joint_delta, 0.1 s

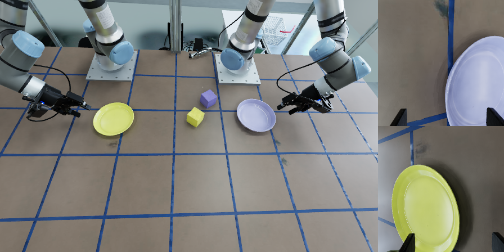R joints 44 -84 133 -110 -62 -53, 377 -395 67, 0 62 -79, 1 -79 -62, 87. L joints -35 -96 -129 -66 76 56, 350 529 73, 0 -43 -90, 0 -90 43, 87. Camera 814 22 708, -50 6 -86, 2 100 6

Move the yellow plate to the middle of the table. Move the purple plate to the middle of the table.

R502507502490501502460 L499497494509500499461
